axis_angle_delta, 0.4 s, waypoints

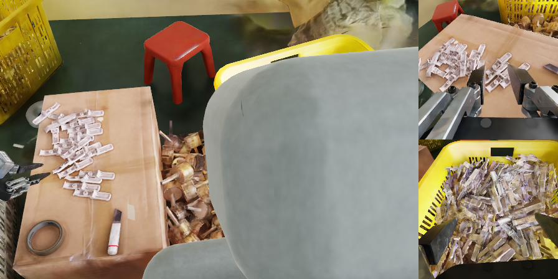R 421 -450 188, 73 31 -61, 39 -92 0, 101. L 429 408 159, 57 -59 -57, -79 -58 -19, 29. Camera -83 93 845, 62 -9 -78, -15 -99 0

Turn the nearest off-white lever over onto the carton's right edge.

left position: 0.5 -3.1 -3.9; rotation: 0.60 0.29 -0.75 26.0; gripper: 2.8
